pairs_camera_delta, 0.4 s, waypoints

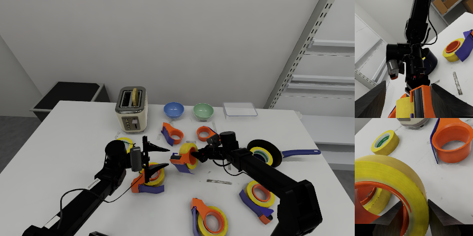R 81 168 819, -82 8 56, 55 -13 83, 27. L -42 149 646, 99 -6 11, 6 100 -1, 49. Camera 802, 2 -70 -72

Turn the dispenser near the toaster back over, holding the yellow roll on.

R: position x=+40 y=+14 z=+15 rotation rx=-7.0 ry=+13.2 rz=-9.5 grip=-27 | L: position x=-4 y=+7 z=+4 rotation rx=-5.2 ry=-2.2 rz=-1.3 grip=-1
